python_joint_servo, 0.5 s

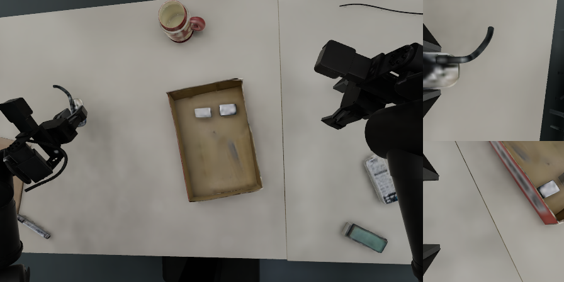R joints -66 -53 63 -70 2 36 90, 507 -404 174, -10 23 -97, 91 -38 -18, 75. L joints -16 36 -8 -102 77 59 47, 518 304 91, 61 4 -79, 13 -99 6, 46. Camera 447 -197 739, -3 13 -99, -2 -99 -13
right.servo_j([-1.153, -0.928, 1.100, -1.213, 0.028, 0.631, 1.569])
right.gripper.move(0.075)
left.servo_j([-0.274, 0.633, -0.146, -1.778, 1.345, 1.034, 0.813])
left.gripper.move(0.046)

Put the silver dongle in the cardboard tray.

left.servo_j([-0.544, 0.474, -0.638, -1.820, 1.188, 1.112, 0.539])
left.gripper.move(0.001)
